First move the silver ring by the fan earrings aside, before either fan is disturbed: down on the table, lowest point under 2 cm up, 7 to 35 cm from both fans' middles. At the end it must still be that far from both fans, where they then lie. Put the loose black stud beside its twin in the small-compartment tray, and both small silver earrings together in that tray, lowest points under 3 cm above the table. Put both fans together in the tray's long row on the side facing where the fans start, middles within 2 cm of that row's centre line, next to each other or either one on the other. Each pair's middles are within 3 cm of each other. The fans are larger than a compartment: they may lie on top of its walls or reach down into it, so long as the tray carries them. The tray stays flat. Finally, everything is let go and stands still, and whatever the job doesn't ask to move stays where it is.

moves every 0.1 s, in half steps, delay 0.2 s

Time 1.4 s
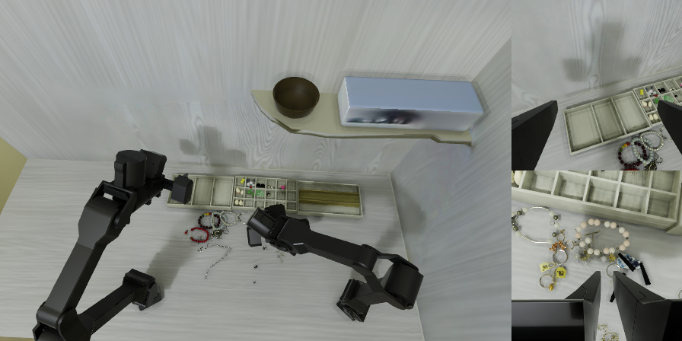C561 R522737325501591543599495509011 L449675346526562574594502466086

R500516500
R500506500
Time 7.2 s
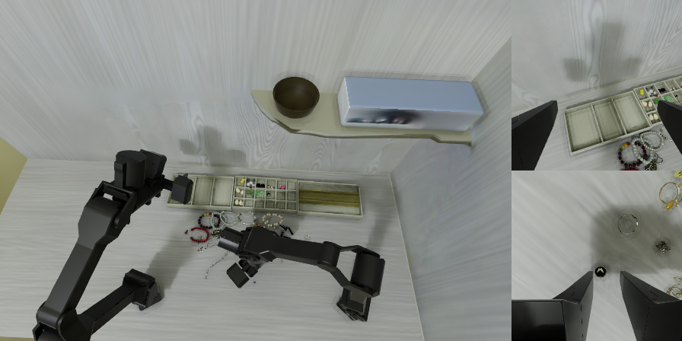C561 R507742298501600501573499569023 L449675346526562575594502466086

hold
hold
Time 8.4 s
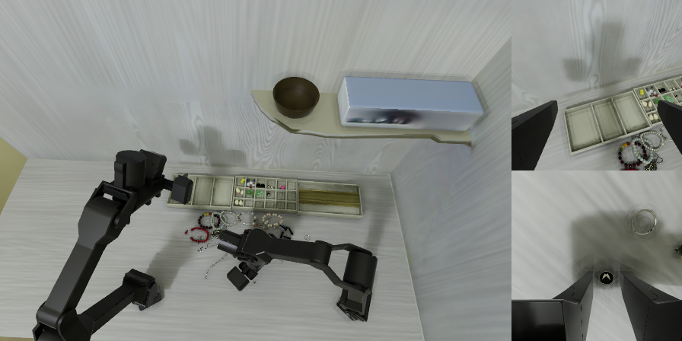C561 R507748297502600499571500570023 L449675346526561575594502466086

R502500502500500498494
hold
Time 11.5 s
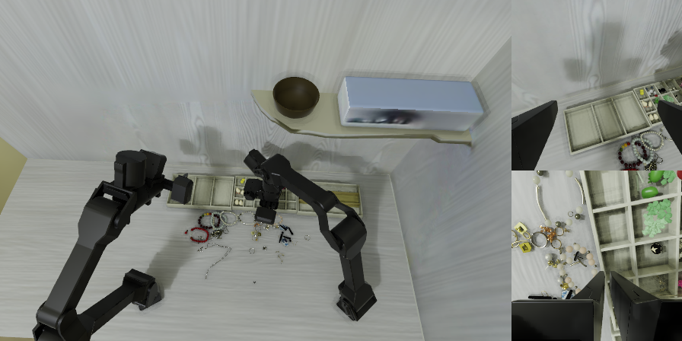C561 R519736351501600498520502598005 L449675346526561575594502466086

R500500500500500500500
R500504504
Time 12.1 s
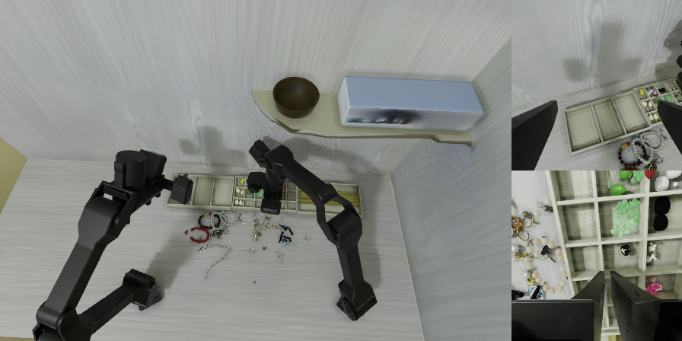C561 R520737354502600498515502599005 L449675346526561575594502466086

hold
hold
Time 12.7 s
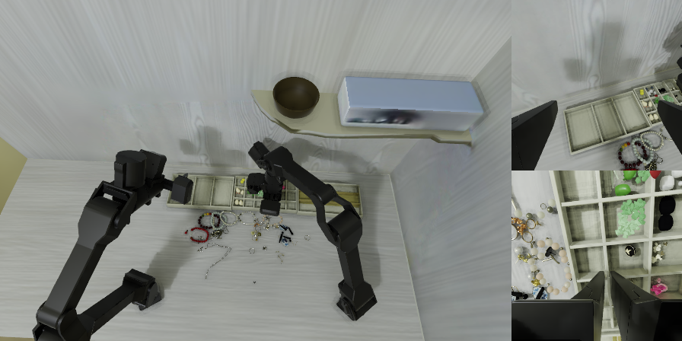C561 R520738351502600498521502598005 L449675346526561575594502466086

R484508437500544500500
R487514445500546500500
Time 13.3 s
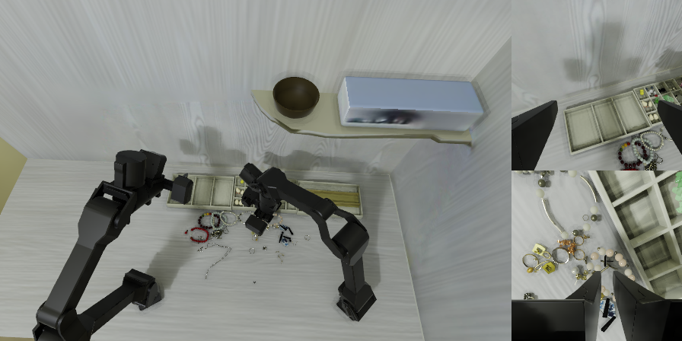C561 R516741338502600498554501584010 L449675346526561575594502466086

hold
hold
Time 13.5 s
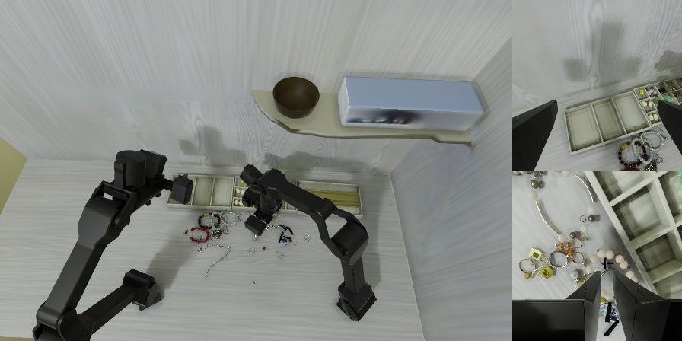C561 R516742338502600498557501582010 L449675346526561575594502466086

hold
R496504502
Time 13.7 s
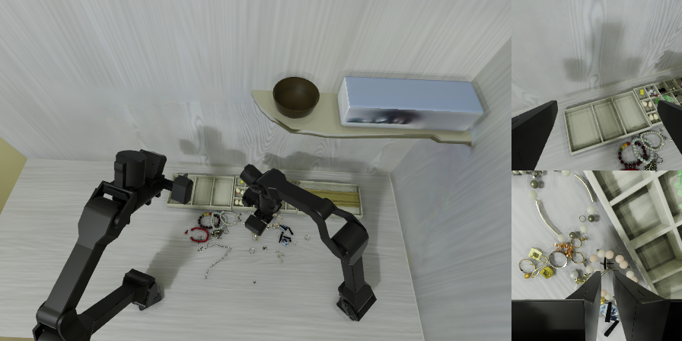C561 R516742338502600498557501582010 L449675346526561575594502466086

R492506503
R492512503
R496518502
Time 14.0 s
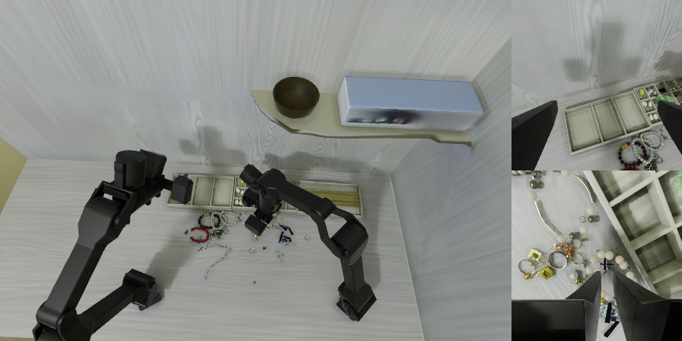C561 R516743338502600498557501582010 L449675346526561575594502466086

R498518500
R500514500
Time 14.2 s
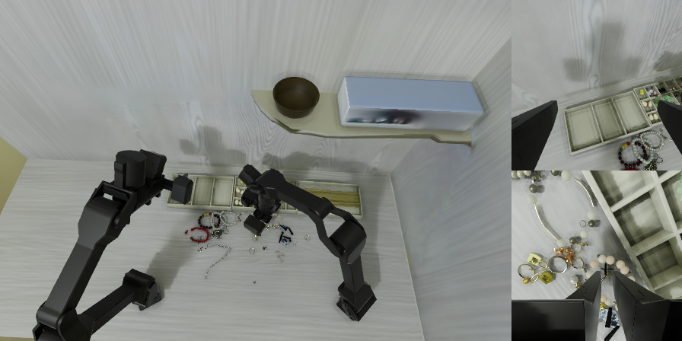C561 R515744338502600498557501582010 L449675346526561575594502466086

R500506500500500500495
R500502500500500500495
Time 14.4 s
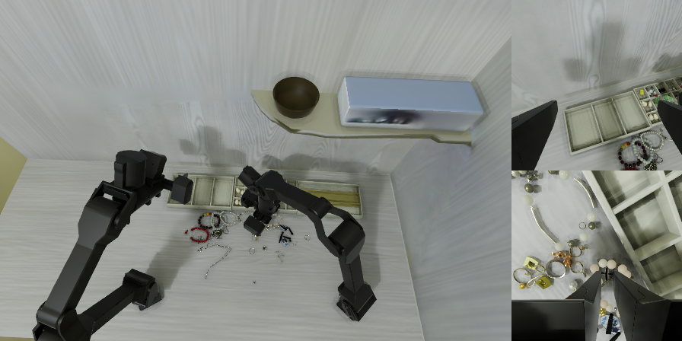C561 R515745338502600498557501582010 L449675346526561575594502466086

R500500500500500500496
hold
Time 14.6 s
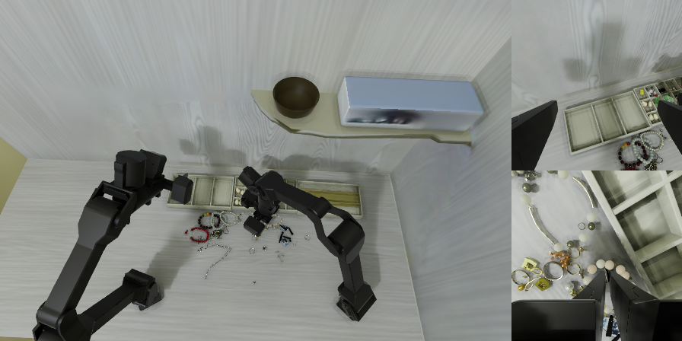C561 R515746338502600498557501582001 L449675346526561575594502466086

hold
hold
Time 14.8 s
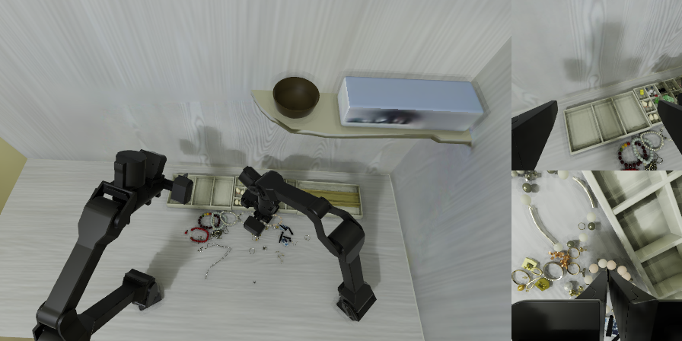C561 R515746338502600498557501582001 L449675346526561575594502466086

R500488500500500500506
R500476500
R500460500
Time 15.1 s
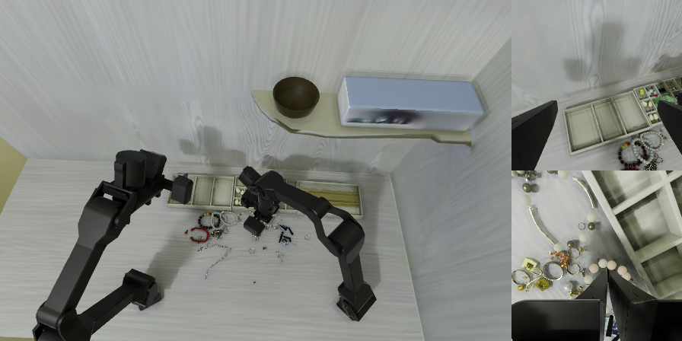C561 R515745338502600498557501582001 L449675346526561575594502466086

R500450500
R500466500
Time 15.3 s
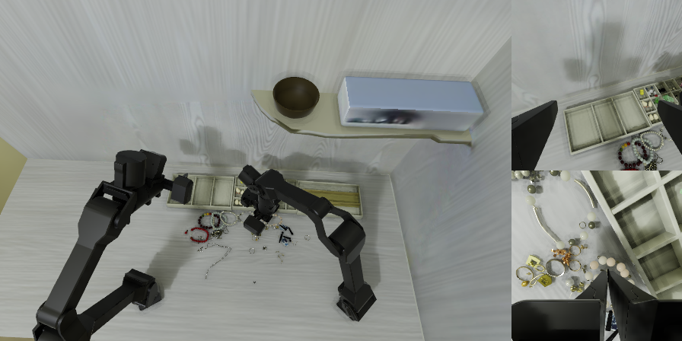C561 R515743338502600498557501582001 L449675346526561575594502466086

R500488500
R498500500
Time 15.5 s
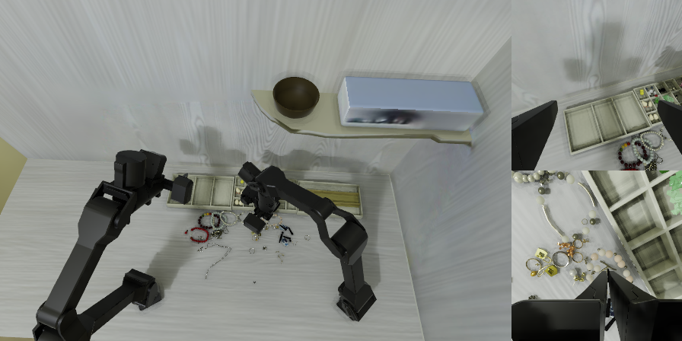C561 R515738338502600498557501582001 L449675346526561575594502466086

hold
R504500516500488500500
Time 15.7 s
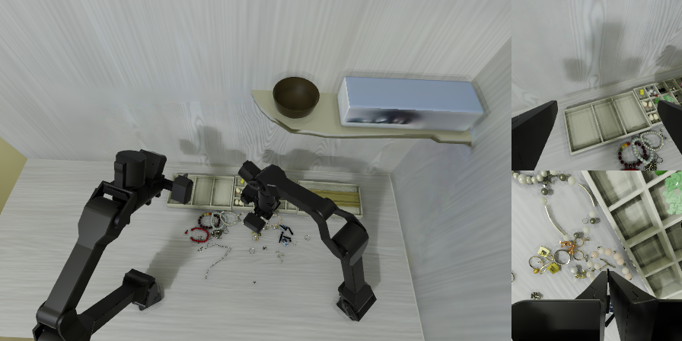C561 R515738338502600498557501582001 L449675346526561575594502466086

R510498531500474500500
R517496554500464500500
R520496568500460500500
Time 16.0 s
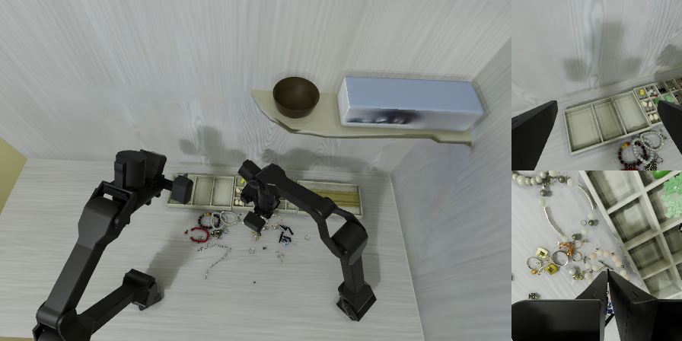C561 R516738341502600498550501586001 L449675346526561575594502466086

R523500572500460500500
R522502568500460500500
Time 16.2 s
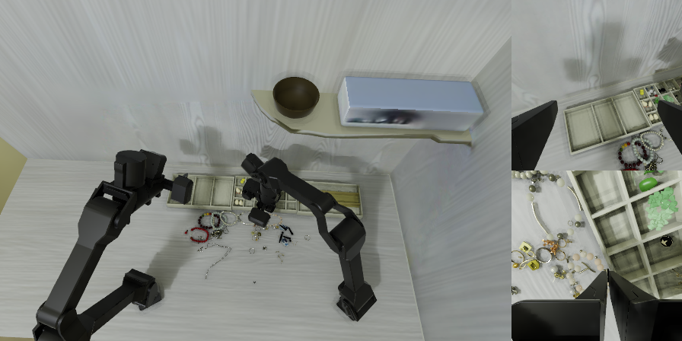C561 R517737346502600498541501591001 L449675346526561575594502466086

R516514548500466500500
R510524531500472500500
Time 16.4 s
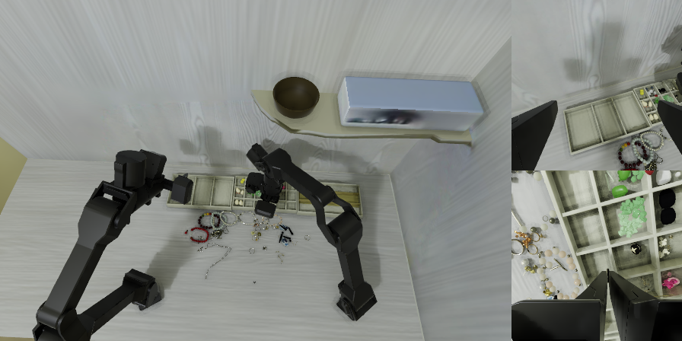C561 R520738355502600498525502597001 L449675346526561575594502466086

R503528512498486498500
R500522504
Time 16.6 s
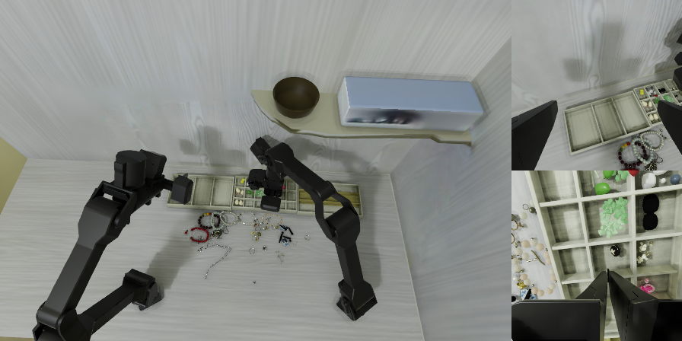C561 R521739358502600498517502598001 L449675346526561575594502466086

R498512500500500500514
R500506500500500500509
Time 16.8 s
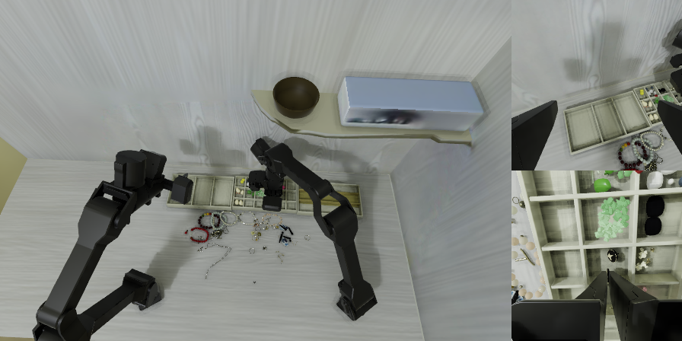C561 R521742359502600497513503599001 L449675346526561575594502466086

R500500500500500500505
R500500500500500500495
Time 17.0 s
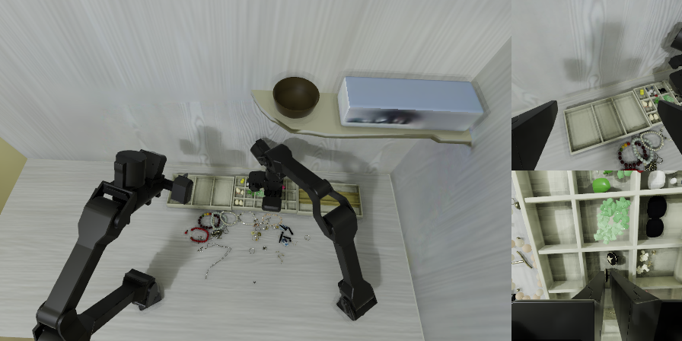C561 R521743359502600497513503599009 L449675346526561575594502466086

R500500500500500500506
hold
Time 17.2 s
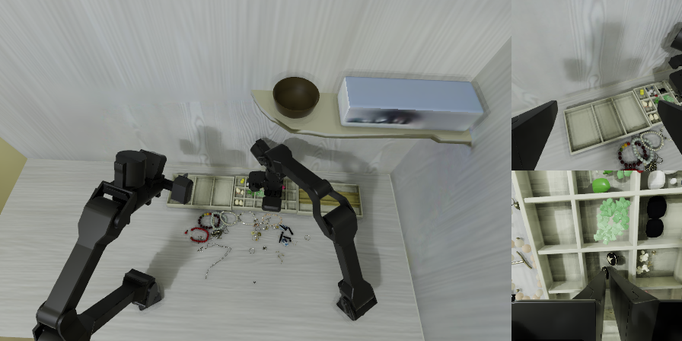C561 R521743359502600497513503599006 L449675346526561575594502466086

hold
hold
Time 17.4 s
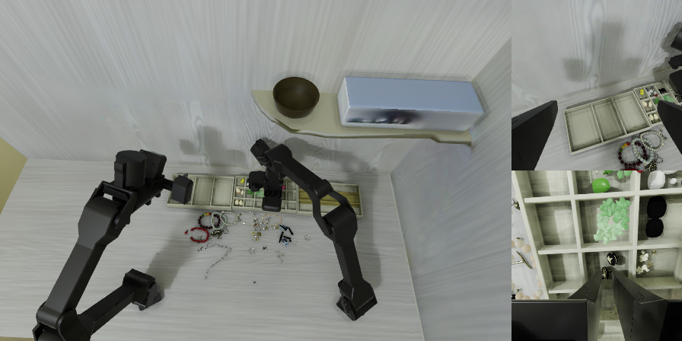C561 R521743359502600497513503599009 L449675346526561575594502466086

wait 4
R500480496500512500500
R499462494500524500500
R493466455500556500512
R486480415500580500513
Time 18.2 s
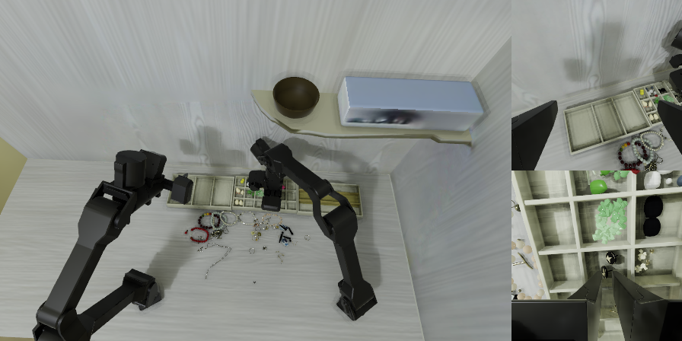C561 R521741358502600497518503598009 L449675346526561575594502466086

R479496380500598500507
R478500368500604500500
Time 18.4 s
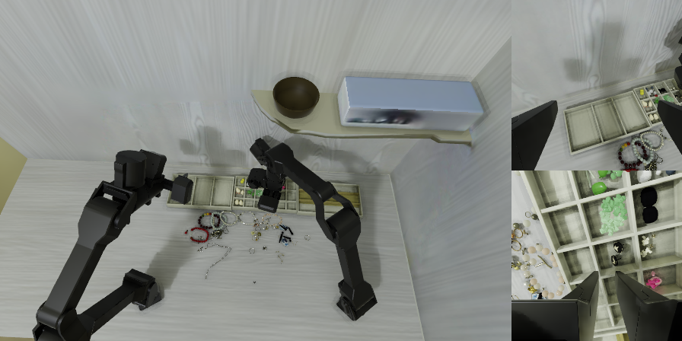C561 R521737353502600497538502592019 L449675346526561575594502466086

R480508369500606500500
R481514377500608500500
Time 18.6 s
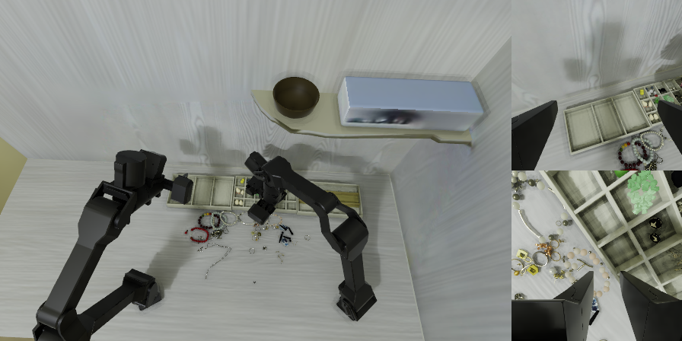C561 R518737337502600497574500568021 L449675346526561575594502466086

R484520403500600500500
R486526421500594500500
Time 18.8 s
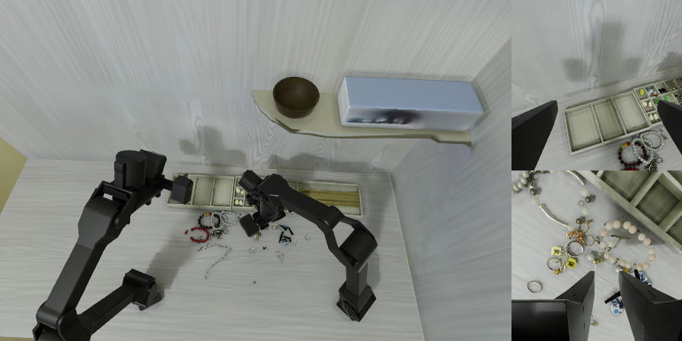C561 R516737328502600498589500545021 L449675346526561575594502466086

R493524444500562500500
R495518460500534500500
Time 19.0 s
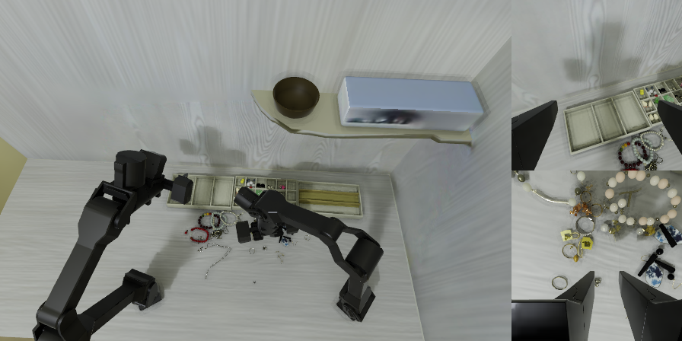C561 R514740317501600498600499504021 L449675346526561575594502466086

R498508482500512500500
R499502494
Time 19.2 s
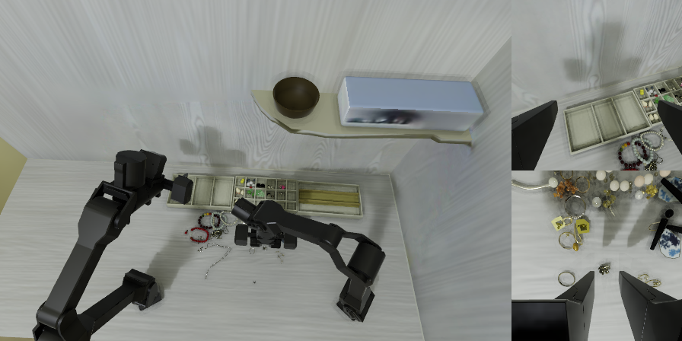C561 R514742312501600498600499491021 L449675346526561575594502466086

hold
hold
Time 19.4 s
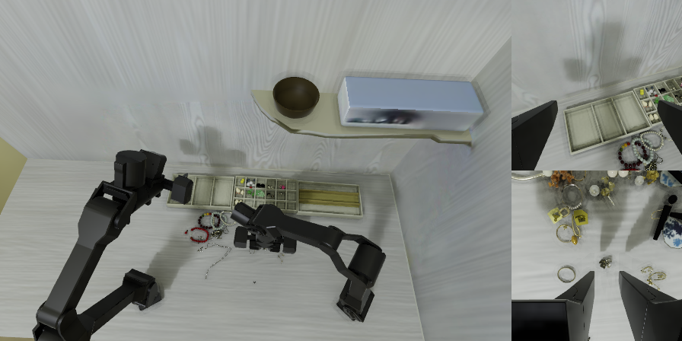C561 R514742311501600498599499488021 L449675346526561575594502466086

hold
R500512502
R501524506
R502528504
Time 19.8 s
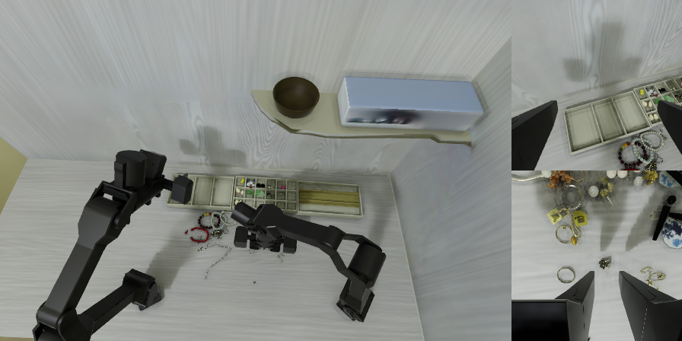C561 R513742312501600498599499488021 L449675346526561575594502466086

R500526500
R500520498
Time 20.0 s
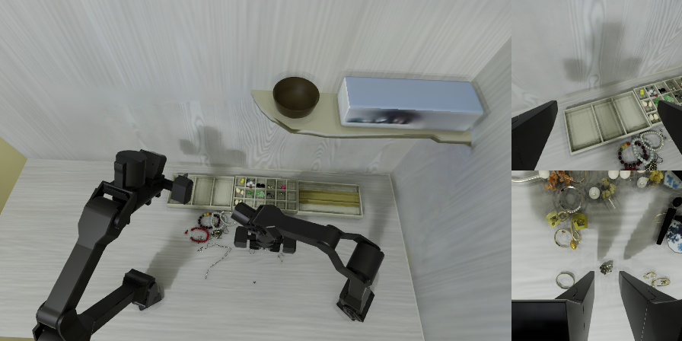C561 R514745312501600498599499488021 L449675346526561575594502466086

R500516500
R500510500500500500487
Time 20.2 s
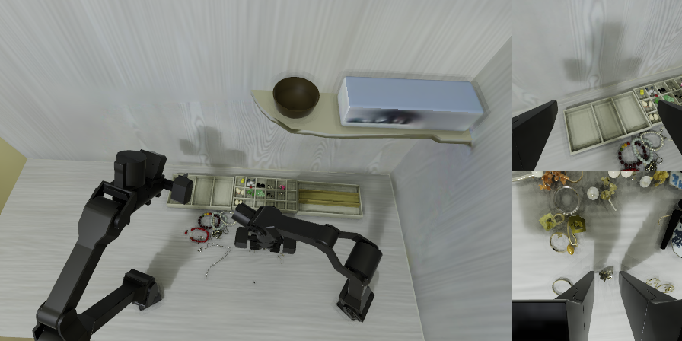C561 R514747312501600498599499488021 L449675346526561575594502466086

R502506498500500500487
R504504500
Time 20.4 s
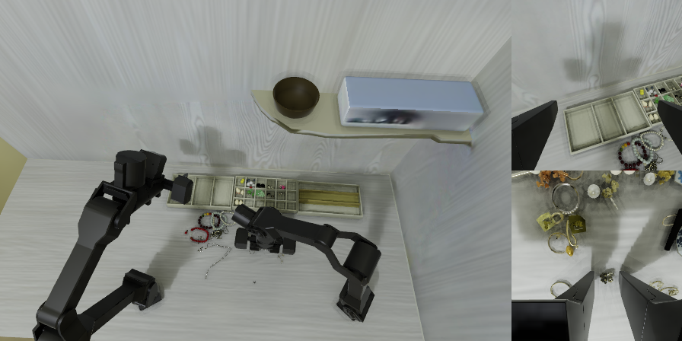C561 R513748312500600498599500488016 L449675346526561575594502466086

R508504499
R508504497
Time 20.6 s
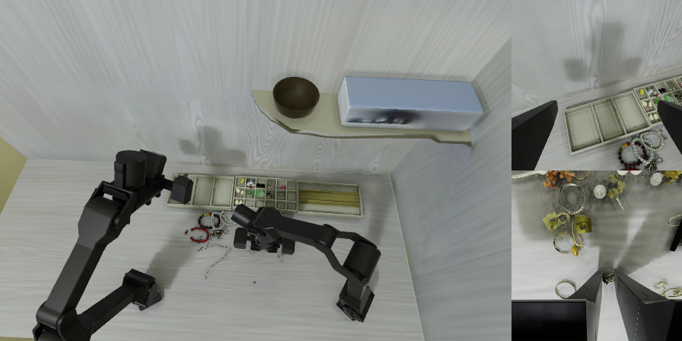C561 R513748312500600499599500488009 L449675346526561575594502466086

R506504499
R504490500
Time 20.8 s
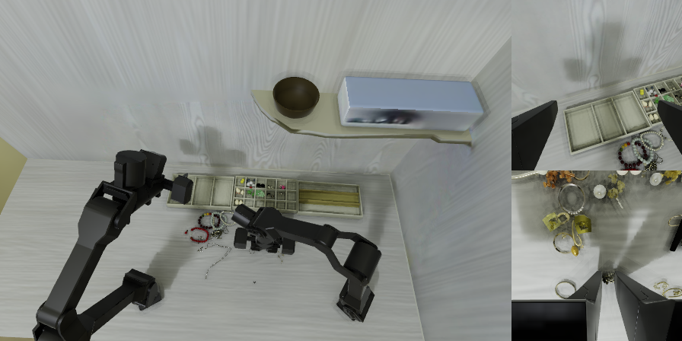C561 R513748312499600499599501488009 L449675346526561575594502466086

R504476500
R502460500
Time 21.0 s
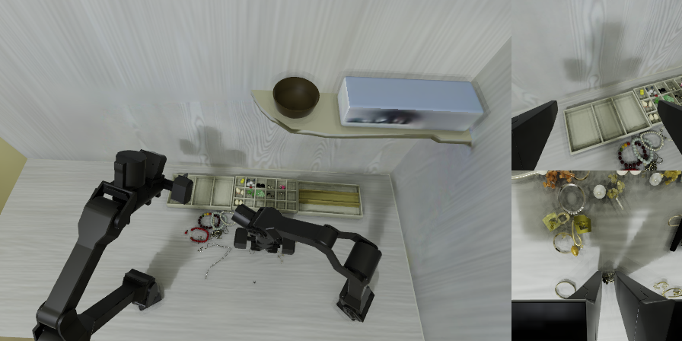C561 R513748312500600498599500488009 L449675346526561575594502466086

R500450502
R500458500
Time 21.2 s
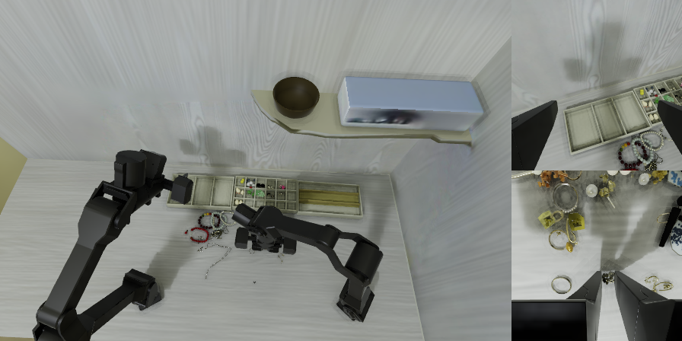C561 R514744312501600498599499488009 L449675346526561575594502466086

R500472500
R500486502
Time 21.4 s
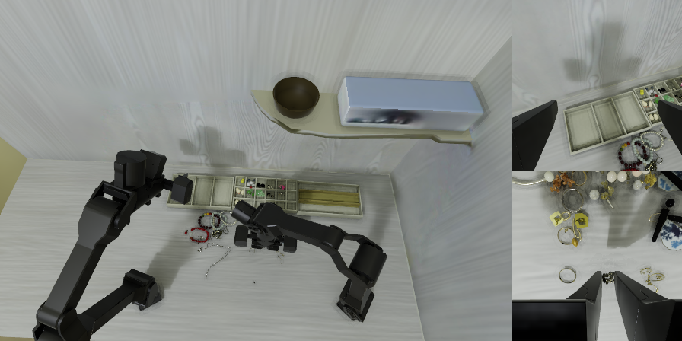C561 R514739312501600498599499488009 L449675346526561575594502466086

R500494500
R500500500
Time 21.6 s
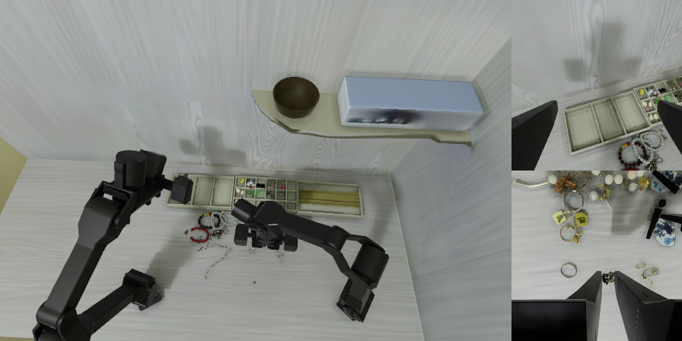C561 R514738312501600498599499488009 L449675346526561575594502466086

hold
R498498518500498500500
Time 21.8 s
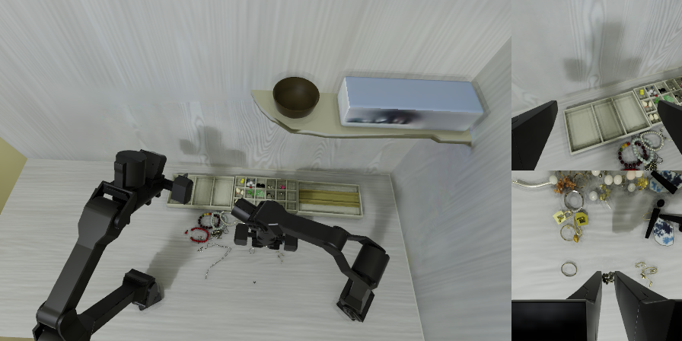C561 R514737312501600498599499488009 L449675346526561575594502466086

R494498537
R492498567500496500500
R490498588
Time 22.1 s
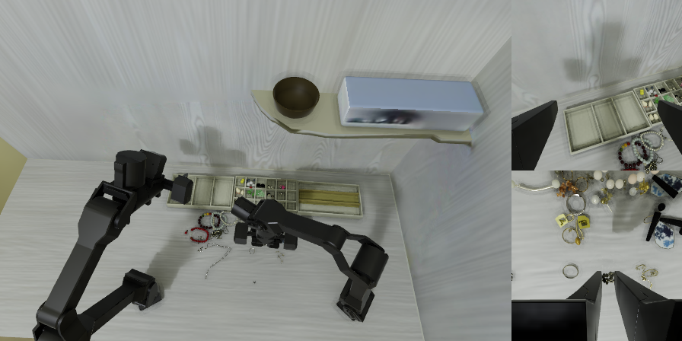C561 R513737315501600498599499489009 L449675346526561575594502466086

R489496606500496500500
R487494612
